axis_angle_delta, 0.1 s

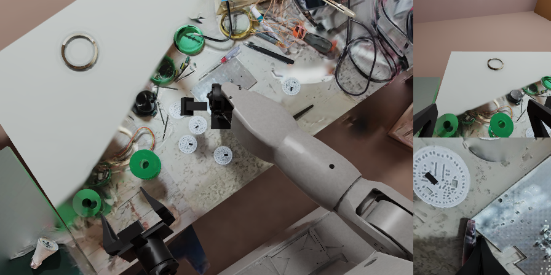R 527 -46 13, 0 0 -100, 83 -56 0, 0. L 449 248 316, 94 1 -35, 2 -100 3, 90. Camera 375 115 1485, 8 -6 -99, -55 -84 1

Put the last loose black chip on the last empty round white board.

right position: -0.2 -1.1 -0.2; rotation: 0.11 0.96 0.26 0.1; gripper: 0.1
left position: 0.0 0.0 0.0; gripper: 8.9
